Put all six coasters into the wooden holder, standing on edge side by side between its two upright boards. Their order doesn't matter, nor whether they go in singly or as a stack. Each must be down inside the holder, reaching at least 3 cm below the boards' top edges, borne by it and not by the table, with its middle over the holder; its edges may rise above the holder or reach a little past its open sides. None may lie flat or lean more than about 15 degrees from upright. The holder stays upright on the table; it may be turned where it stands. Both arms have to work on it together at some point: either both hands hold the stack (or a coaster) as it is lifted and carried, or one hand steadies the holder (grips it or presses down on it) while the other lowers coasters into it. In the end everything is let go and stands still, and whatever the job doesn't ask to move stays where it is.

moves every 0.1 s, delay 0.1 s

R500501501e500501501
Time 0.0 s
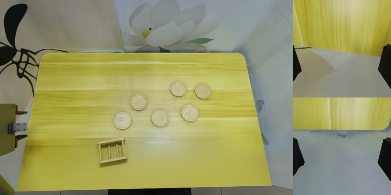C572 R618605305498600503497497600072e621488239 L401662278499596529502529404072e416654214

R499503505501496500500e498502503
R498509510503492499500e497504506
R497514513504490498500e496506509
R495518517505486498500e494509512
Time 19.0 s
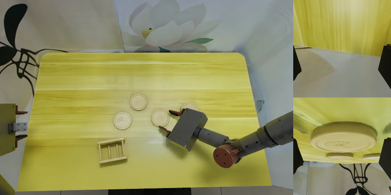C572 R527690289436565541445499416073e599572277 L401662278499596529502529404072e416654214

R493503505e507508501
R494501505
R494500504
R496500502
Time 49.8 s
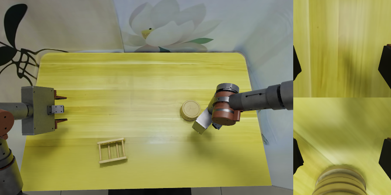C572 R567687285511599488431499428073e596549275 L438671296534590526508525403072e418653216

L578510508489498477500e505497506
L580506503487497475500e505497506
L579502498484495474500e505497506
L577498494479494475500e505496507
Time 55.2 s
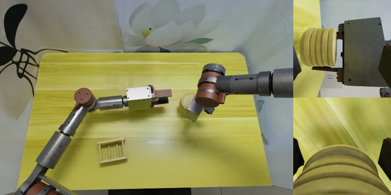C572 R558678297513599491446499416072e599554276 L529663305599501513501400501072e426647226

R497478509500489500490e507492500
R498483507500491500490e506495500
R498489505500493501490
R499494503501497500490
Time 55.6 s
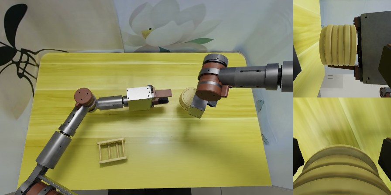C572 R557670299514599493459499409072e601551276 L529663305599501513501400501072e426647226

R500498501
hold
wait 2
L506499500
L512498499
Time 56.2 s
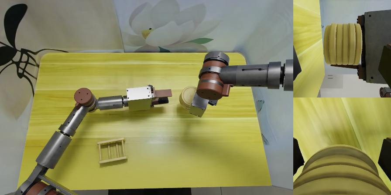C572 R557669300514599493461499408072e601549276 L530663305599500512500400501072e427647227

L514498498
L512498498
L512499500e499497506
L513500501e499495509
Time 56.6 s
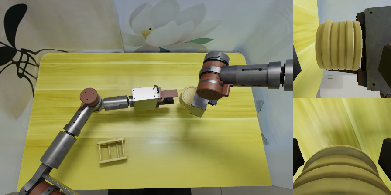C572 R557669300514599493461499408072e601549276 L536662304599500512499400501072e429646228

L514500499
L508500501
Re504504502 L508499501
Re505505502 L511500501
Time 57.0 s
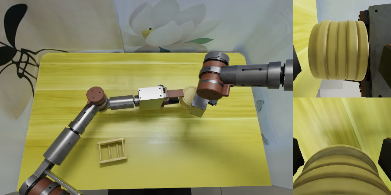C572 R557668300515599494461500408072e601550276 L539662305599500512500400501072e431644230

L510499501
L507499501e497496507
L504500500e493498506
L501502499
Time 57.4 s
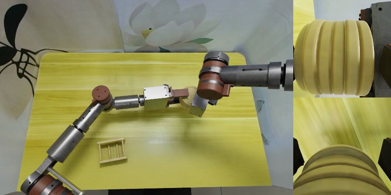C572 R557668300514599494461500408072e602550276 L544662305599500512500400501072e432642232

L500501500500500500480
L500500501500500500480
L500501500500500501493
L500499500500499500495
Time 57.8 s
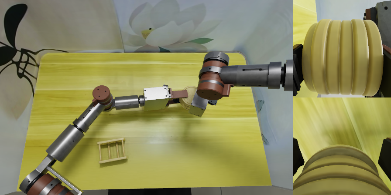C572 R556668300514599494461500408072e602550276 L543663305599501512501400500057e432642233

hold
hold
R500500500500500500504 L500500500500500500506
hold
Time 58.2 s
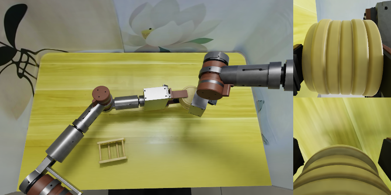C572 R556668300514599494461500408072e602550276 L543663305599501512501400500057e431642233

hold
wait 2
R497497499500501500500 L497498500500501500500
R495495499 L495495500500502500500
R489489498500504500500 L490489499500504500500
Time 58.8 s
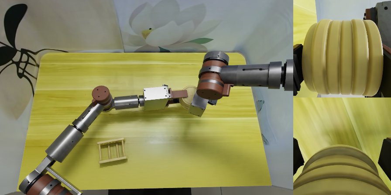C572 R556667300514599494460500408072e601550276 L543662305599501511501400500057e429642234

R484484496500506500500 L486484499499505500500
R479479495500507501500 L480479500500506500500e476496514
R476476494500508501500 L477476498500508500500e474494516
R475475494500508500500 L476477498500508501500
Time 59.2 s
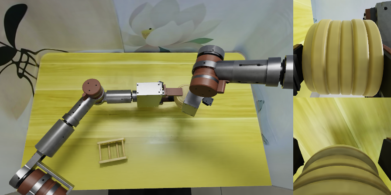C572 R548660298513599492452499412072e598547274 L536655304600501503501400501057e424641237

R474475494500507500500 L477476499500507500500
R477478495501507500500e490497496 L480479499501507500500
R481482495500506500500e493500497 L483482500500506500500
R486488496499504501500 L488487500499503500500
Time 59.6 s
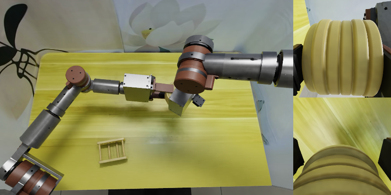C572 R539650295513599490442499418072e592544272 L527645303600501491501400500057e417638242

R492492499 L494492501500502500500
R497496500 L497497500
hold
hold
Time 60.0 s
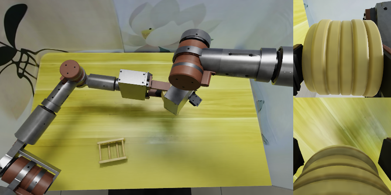C572 R536647295512599490440499420072e591544271 L525642303599501488501400501057e415636244

hold
R500500500500500500514
hold
hold
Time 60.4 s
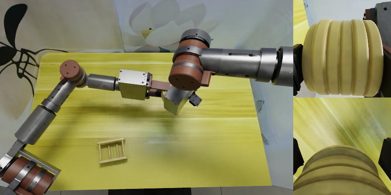C572 R536647295512599490440499420073e591544271 L525642303599500488501400501057e415636244

hold
hold
R503496498
R505491495
R510481492
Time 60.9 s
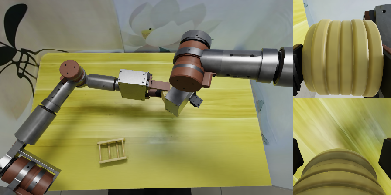C572 R537646294512599490440499420073e592542271 L525642303599500488500400501057e415636244

R515473489
R519466486
R522461485
R521463487
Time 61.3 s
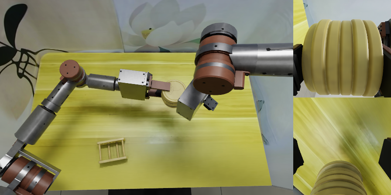C572 R545632287512599489440499420073e601530269 L525642303599500488500400501057e415636244

R518466488
R510481494
R502495500
hold
